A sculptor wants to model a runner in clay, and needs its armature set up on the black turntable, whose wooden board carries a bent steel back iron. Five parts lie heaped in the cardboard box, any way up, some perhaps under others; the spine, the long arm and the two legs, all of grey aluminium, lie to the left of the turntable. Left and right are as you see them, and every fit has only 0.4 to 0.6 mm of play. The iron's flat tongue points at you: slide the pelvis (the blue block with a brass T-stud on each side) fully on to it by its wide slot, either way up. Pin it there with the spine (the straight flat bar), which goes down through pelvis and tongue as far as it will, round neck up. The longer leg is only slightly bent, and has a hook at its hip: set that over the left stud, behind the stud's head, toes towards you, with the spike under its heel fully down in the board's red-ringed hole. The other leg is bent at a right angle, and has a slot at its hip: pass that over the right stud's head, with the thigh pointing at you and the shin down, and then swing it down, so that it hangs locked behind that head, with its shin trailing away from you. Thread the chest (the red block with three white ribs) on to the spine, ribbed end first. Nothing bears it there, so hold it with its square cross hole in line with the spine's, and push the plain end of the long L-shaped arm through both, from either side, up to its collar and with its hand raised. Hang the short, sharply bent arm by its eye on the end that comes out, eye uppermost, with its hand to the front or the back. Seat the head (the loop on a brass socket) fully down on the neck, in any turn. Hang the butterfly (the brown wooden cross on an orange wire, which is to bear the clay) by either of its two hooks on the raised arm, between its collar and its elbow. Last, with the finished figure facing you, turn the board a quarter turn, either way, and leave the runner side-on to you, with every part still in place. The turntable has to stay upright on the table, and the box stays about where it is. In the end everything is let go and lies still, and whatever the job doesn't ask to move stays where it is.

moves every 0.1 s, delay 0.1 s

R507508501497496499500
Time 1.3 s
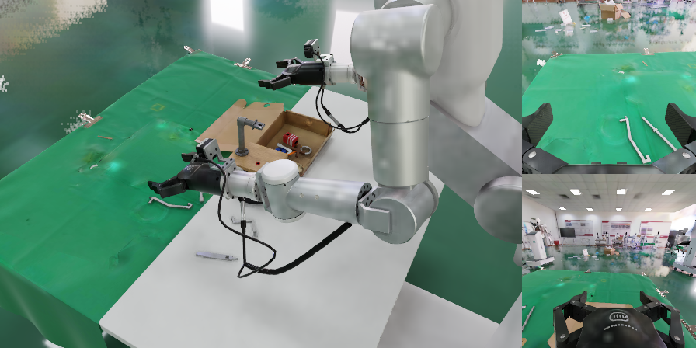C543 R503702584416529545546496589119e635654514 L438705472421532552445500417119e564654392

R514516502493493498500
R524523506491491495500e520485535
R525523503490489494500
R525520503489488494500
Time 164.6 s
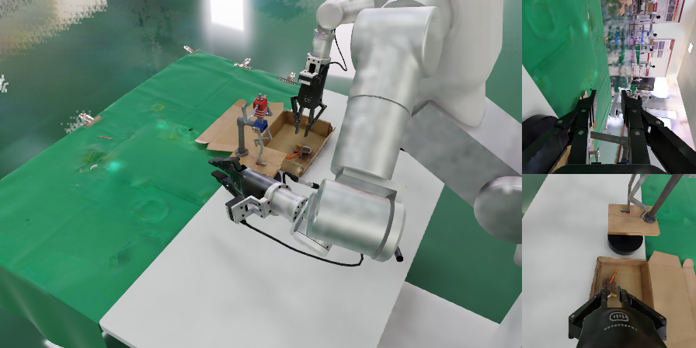C543 R537736552482595474411495545026e613631566 L474703475437526573516596479030e533628365

R495493487499517499500
R495496489500517499500
R496498490500517499500
R495503490500516499500
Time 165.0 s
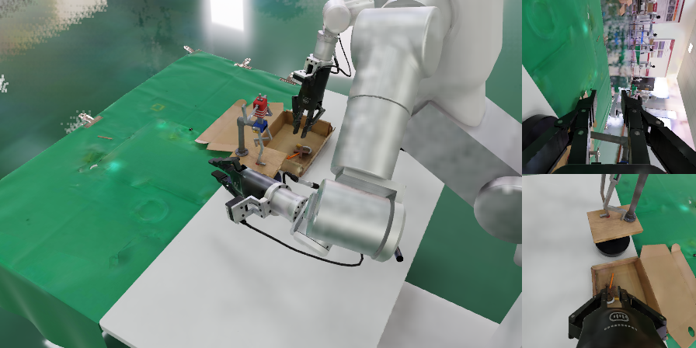C543 R535735548478595479426497568026e616632565 L474703475437526573516596479030e533628365

R494507491500514499500
R495509491499508499500
R496508493
R498508498500501500500
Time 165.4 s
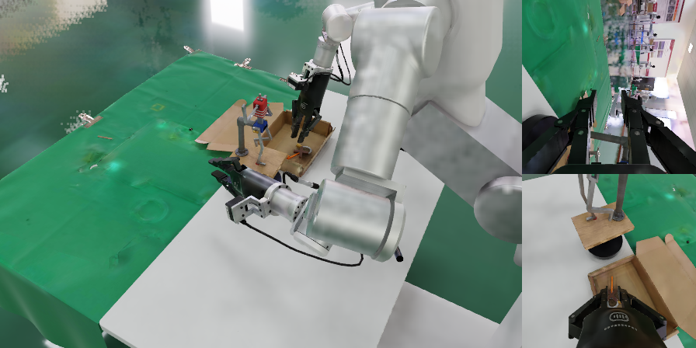C543 R533737546476596483438499579026e616634563 L474703475437526573516596479030e533628365

R498508498500502500500
R499508497
R498507497
R499507498500501499500
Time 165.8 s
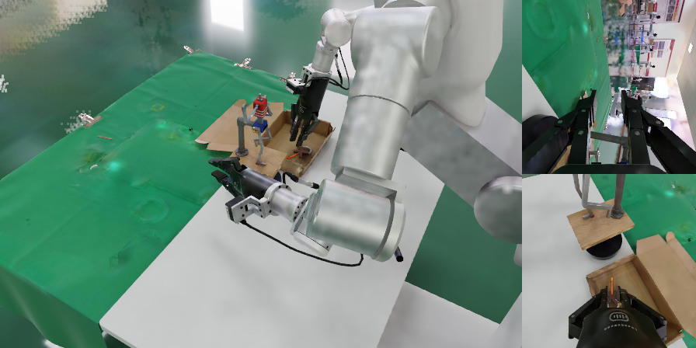C543 R532740545476596483440499580026e615636561 L474703475437526573516596479030e533628365

R499504499
R499501498
hold
hold
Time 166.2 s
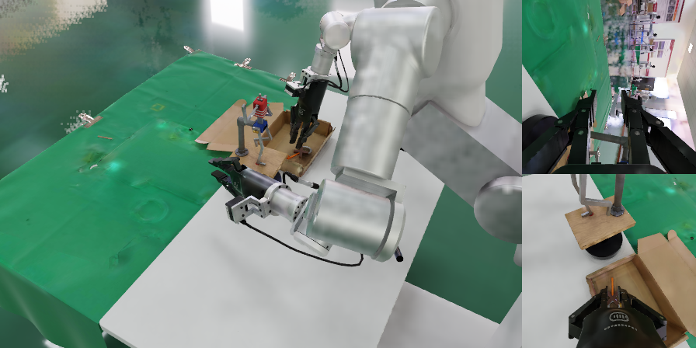C543 R532742544476596484441499580026e614637560 L474703475437526573516596479030e533628365

R497506499504500499500
R495513497508500497500
R493519489507499497500
R492522490506499497500
R496522495503500498500
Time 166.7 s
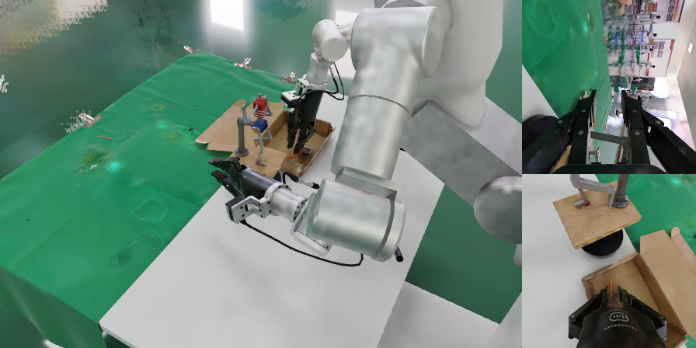C543 R530748544480598494441493580026e609641557 L474703475437526573516596479030e533628365

R496518496
R499511500
R500507498
R500503499500500500474
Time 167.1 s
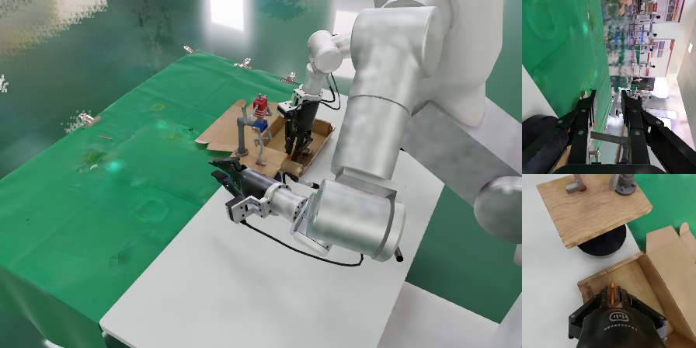C543 R529754543481598495441492580026e606644554 L474703475437526573516596479030e533628365

R500501499500500500474
R500500499500500500484
hold
hold
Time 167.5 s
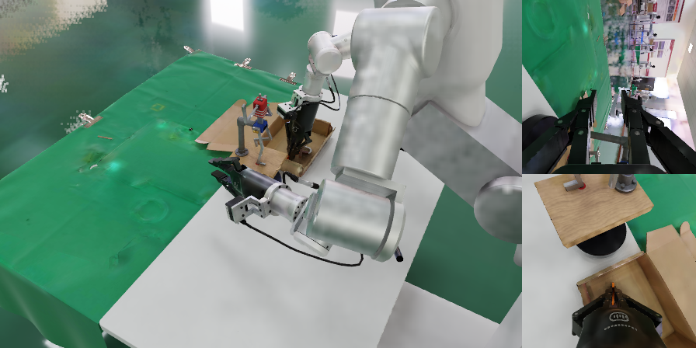C543 R529754543481598495441492580004e606644554 L474703475437526573516596479030e533628365

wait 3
R500491500
R500482500
R498472502
R497467502
R496478503
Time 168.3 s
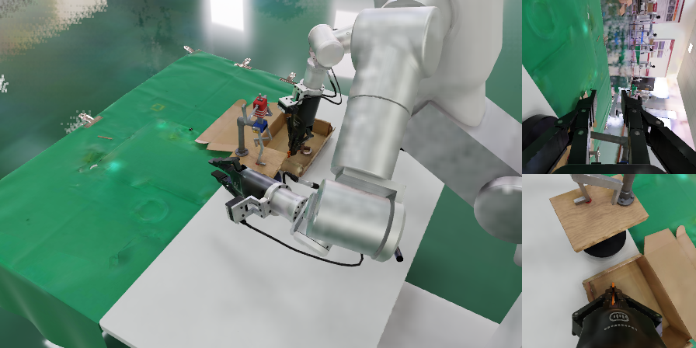C543 R530747542482598495441493580004e607642555 L474703475437526573516596479030e533628365

R497491502
R499498502
R499499502
R499499502
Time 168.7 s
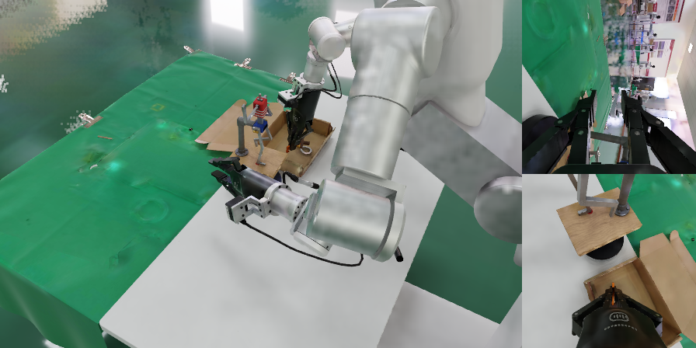C543 R529743542481598495441493580004e607641557 L474703475437526573516596479030e533628365

R499499502
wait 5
R503490490500501502497
R504479479500502504497
R506483466498502503497
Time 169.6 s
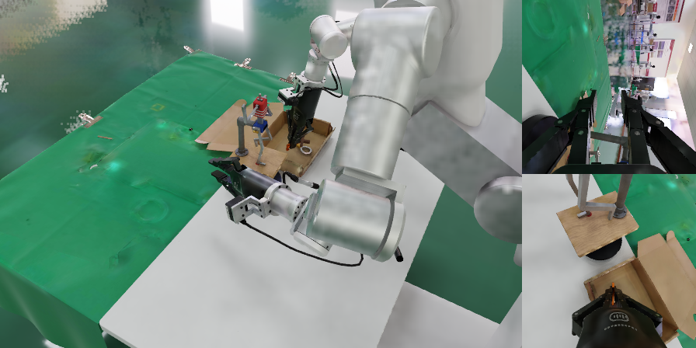C543 R529740541479598496443491581004e608641557 L474703475437526573516596479030e533628365

R506491461497502502497
R506495461497502502497
R505499459497501501497
R504502458497500501497
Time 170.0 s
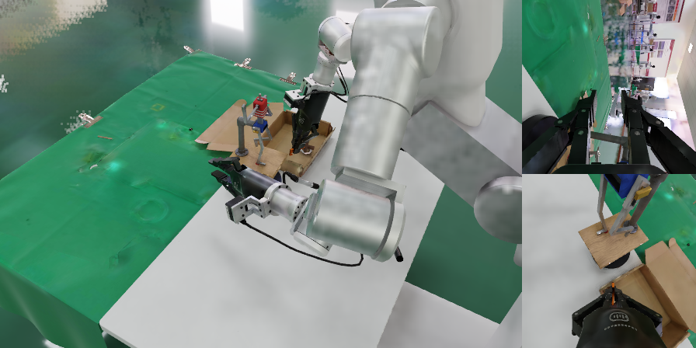C543 R531736528476597495446491584004e612644554 L474703475437526573516596479030e533628365

R502503456497500501497
R503502469
R500501469497500500497
R498502467497500501497
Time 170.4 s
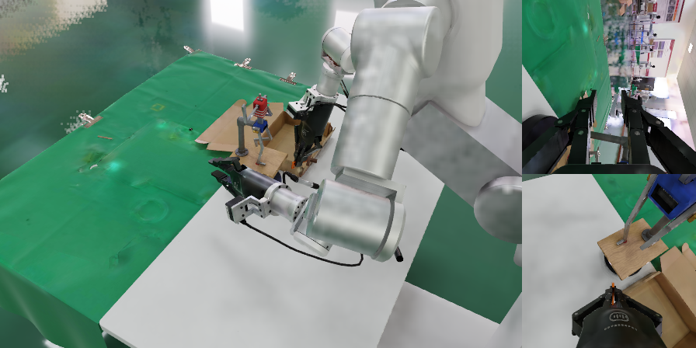C543 R532737515475596492447493585005e611648548 L474703475437526573516596479030e533628365

R497502457496500501497
R499501470
R497505471
R494510469498501500497
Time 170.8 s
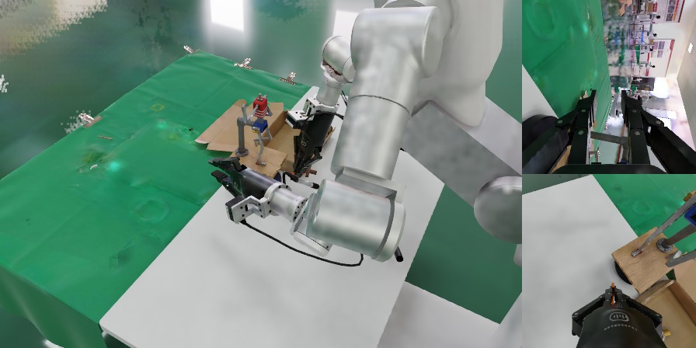C543 R530738503473596490448494585005e608652540 L474703475437526573516596479030e533628365

R495512459496501500497
R496518469497502499497
R498522476
R499521484499502498497
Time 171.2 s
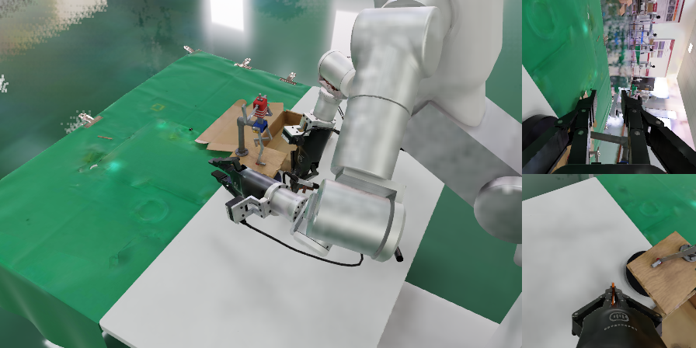C543 R527743492474596487450498586004e606656534 L474703475437526573516596479030e533628365

R500512489
R500511493
R500512496
R502513496
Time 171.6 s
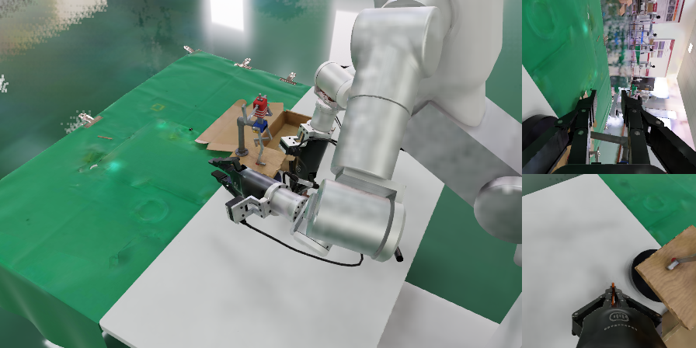C543 R527750489475596487451499587004e604657530 L474703475437526573516596479030e533628365

R501510495
R501508496
R501508496
R500508497
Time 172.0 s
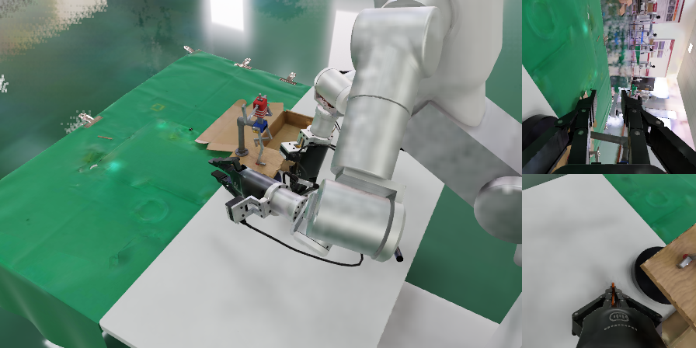C543 R527753488475596487451499587004e605657529 L474703475437526573516596479030e533628365

R500508497
R500505497
R501503497
R500501497
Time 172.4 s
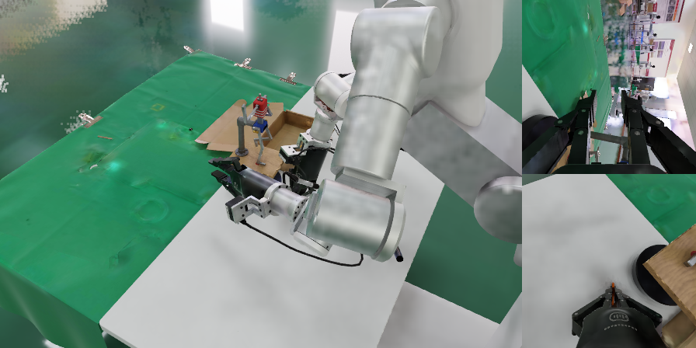C543 R527756488475596487451499587004e605657528 L474703475437526573516596479030e533628365

R500500497
R501500497
R501500497
R501500498
R501500498
R501500498
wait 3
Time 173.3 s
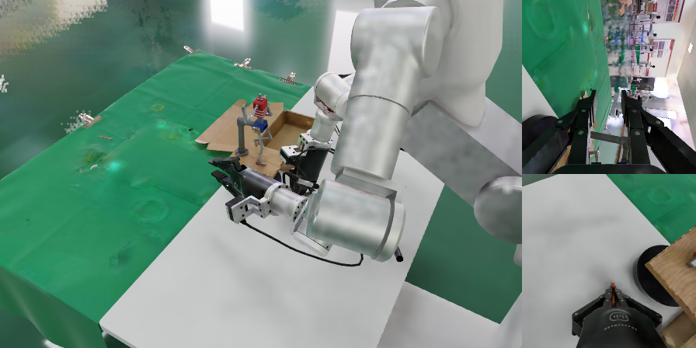C543 R527756487475596487451499587004e605657528 L474703475437526573516596479030e533628365

hold
R500500500500500500514
R499500500500500500512
R503485503500501500509
R506470506
R507465518497507499540
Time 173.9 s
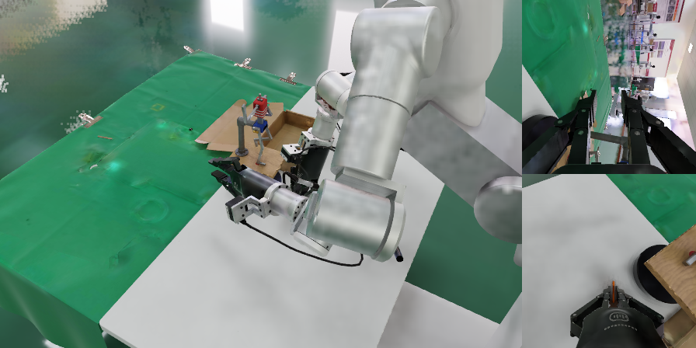C543 R529750488476596487451500587014e606657530 L474703475437526573516596479030e533628365

R508467528495513498540
R505478539497515498530
R503486538498514498511
R504490539499513497500
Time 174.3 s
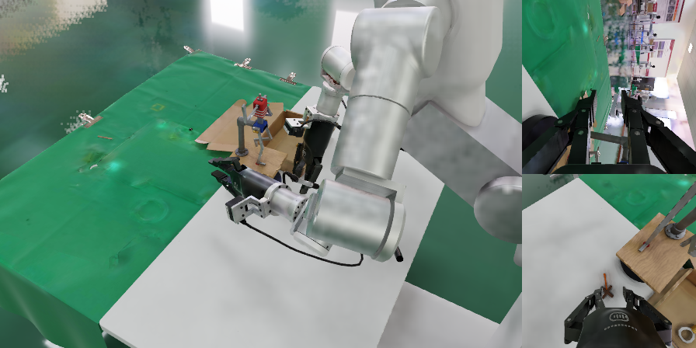C543 R532741498477596485467506594053e611655535 L474703475437526573516596479030e533628365

R504491539500513498500
R502492540501513498500
R504492539500513497500
R501494526500508499500
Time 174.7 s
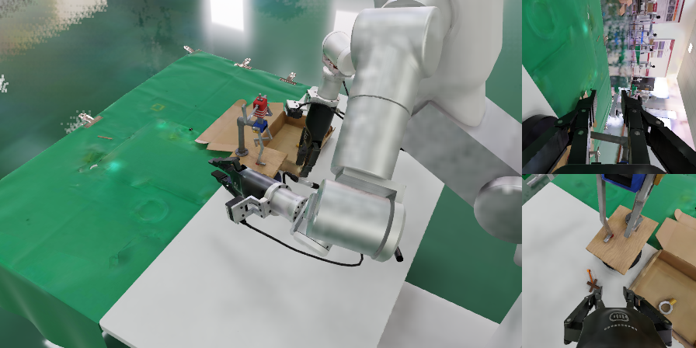C543 R535739512479597488485508598054e614653540 L474703475437526573516596479030e533628365

R500494528501508499500e501492514
R502493532501511498500e500491517
R502492543503513498500
R501495526501508499500
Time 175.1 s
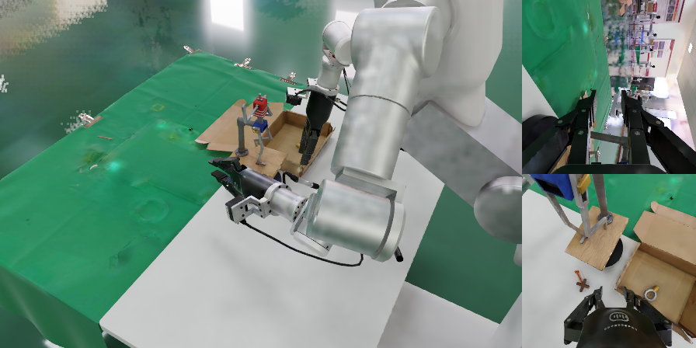C543 R537736525480598493501508600054e615650545 L474703475437526573516596479030e533628365

R502496525501508498500
R504495533501511497500
R504493539502513497500e498488518
R505495539503514496500e496488518
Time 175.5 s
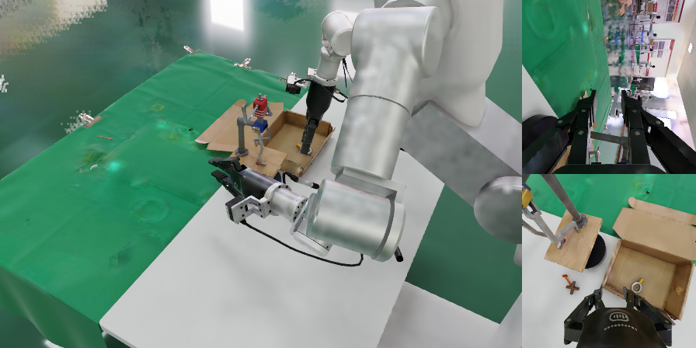C543 R538735534483598495514507599054e615648548 L474703475437526573516596479030e533628365

R506497538503513496500
R505497530502511497500
R504502525503511496500
R503506520503511496500e488496507
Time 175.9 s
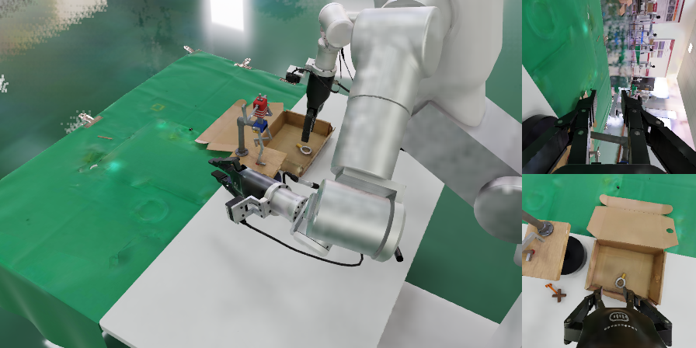C543 R541734546488599501531503595054e613645552 L474703475437526573516596479030e533628365

R501506514503509496500e489494509
R500507511502504498500
R498508507501501499500
R499508504
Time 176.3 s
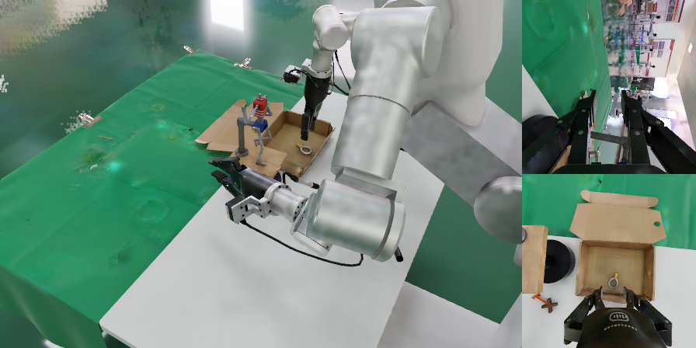C543 R542738551493600504541499591054e610644554 L474703475437526573516596479030e533628365

R498507502501501500500
R498506503e496496505
R499507501501501499500e496495506
R499507506
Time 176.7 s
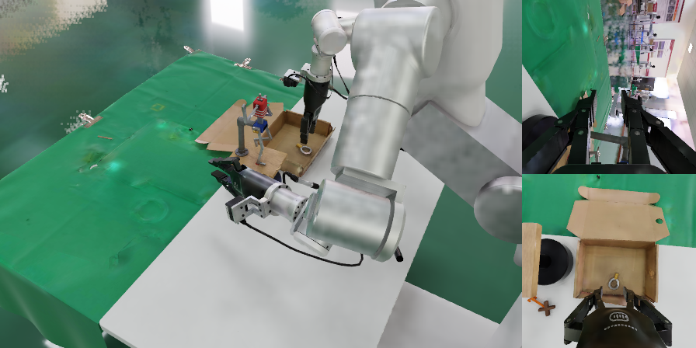C543 R542741551494600505542498591054e609644554 L474703475437526573516596479030e533628365

R497503504
R498500502
R498499502
R498499502
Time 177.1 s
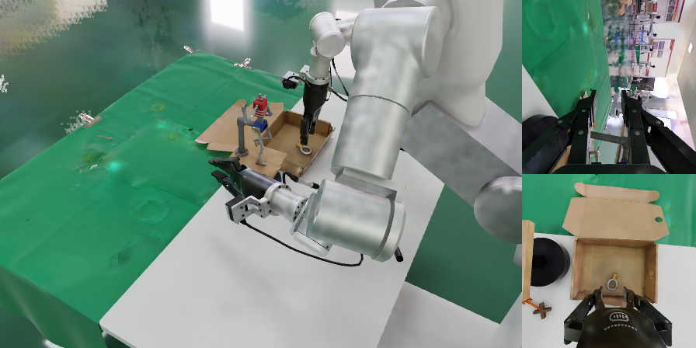C543 R542742552495600506542497591054e608643555 L474703475437526573516596479030e533628365

R498499502
R498499501
hold
hold
hold
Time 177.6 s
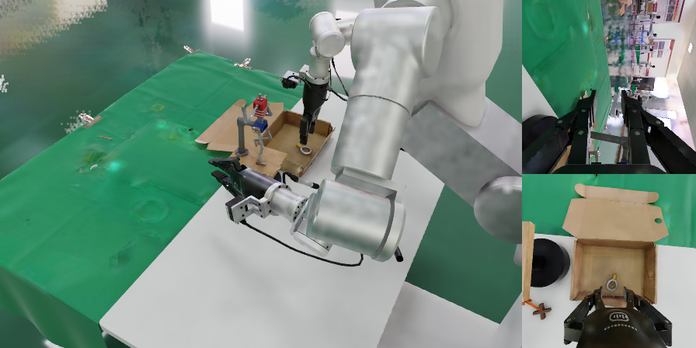C543 R542742552494600506542497591054e608643555 L474703475437526573516596479030e533628365

hold
R501511500500501500500
R503522499500502501500
R507527498
R507527498
R503521499
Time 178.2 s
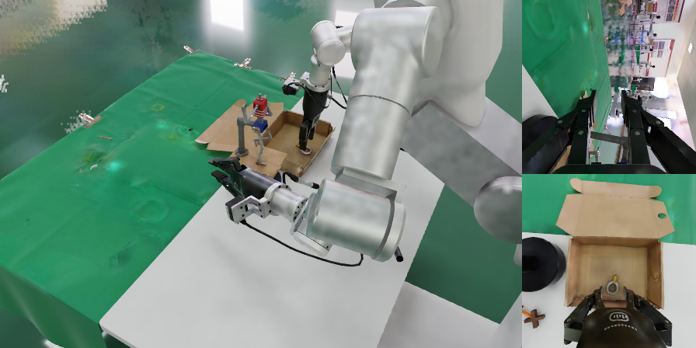C543 R542749552493600507543497590054e609645553 L474703475437526573516596479030e533628365

R503517499
R502511499
R503507499
R502504499499500499469
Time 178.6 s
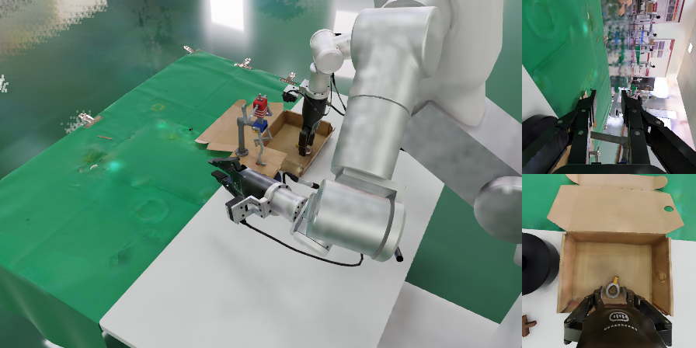C543 R542755552493600506544497590054e608646551 L474703475437526573516596479030e533628365

R502502499500500499469
R501500500500500500477
R501500499500500500488
R501500499500500500488
